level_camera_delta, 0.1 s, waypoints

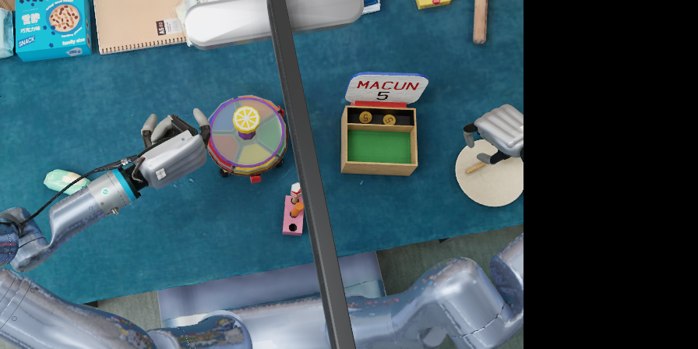R 437 1123 385, -29 94 -17, -51 0 86, 18, tips -9 104 114, -23 118 144, -29 85 92, -45 83 82, -60 78 70. L -143 887 363, -11 51 85, 99 -1 14, 61, tips -1 84 127, 14 134 146, 19 66 66, 34 65 59, 50 71 53. Camera 1221, 0 96 29, 100 0 0

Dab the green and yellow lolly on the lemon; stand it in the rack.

R563548508505505490506t500500499i500499500m500500500 L500500500500500500504t500501499i500500500
